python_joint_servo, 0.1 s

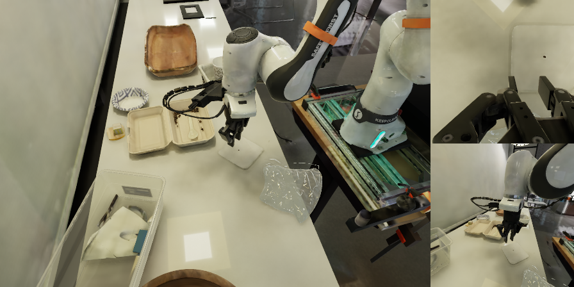R joints -21 8 15 -146 -5 154 -129, 454 -39 109, 0 0 -100, -80 -60 0, 32. Camera 651 474 716, -17 -64 -75, -97 25 0
arm.servo_j([-0.363, 0.138, 0.262, -2.546, -0.089, 2.692, -2.246])
arm.gripper.move(0.032)

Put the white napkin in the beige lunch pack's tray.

arm.servo_j([-0.360, 0.157, 0.257, -2.541, -0.102, 2.706, -2.234])
